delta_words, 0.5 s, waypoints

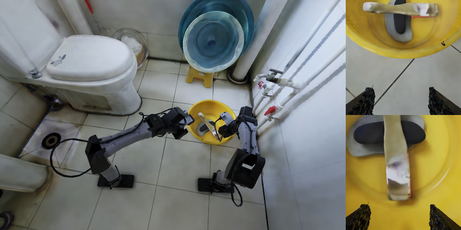R 309 851 408, -22 92 33, 87 3 49, 57. L 60 759 370, 52 80 31, 52 0 -86, 53. Camera 972, 0 86 52, 100 -1 0

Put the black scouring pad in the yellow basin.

R right 3 up 55 near 14 tipleft 1 open 1 L right 1 away 1 tipaway 0 open 1
